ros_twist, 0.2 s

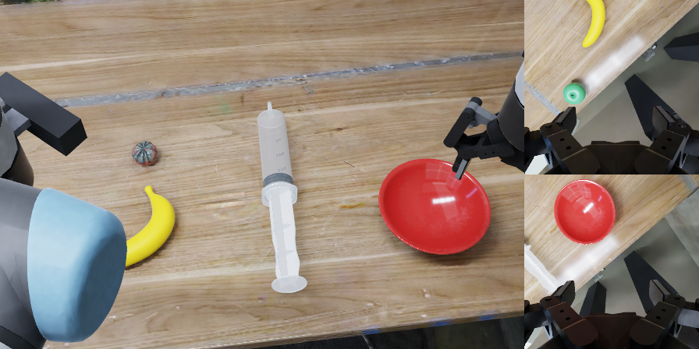R 340 -245 293, -1 1 -100, -65 -76 0, 85. L 327 248 304, -2 1 -100, -68 -73 0, 85. Camera 9 54 878, 55 -7 -84, -12 -99 0

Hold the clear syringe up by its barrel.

right_twist: {linear: {x: 0.194, y: 0.155, z: -0.075}, angular: {x: 0.00, y: 0.00, z: 0.42}}
right_gripper: {position: 0.085}
left_twist: {linear: {x: 0.000, y: 0.000, z: 0.000}, angular: {x: 0.00, y: 0.00, z: 0.00}}
left_gripper: {position: 0.085}
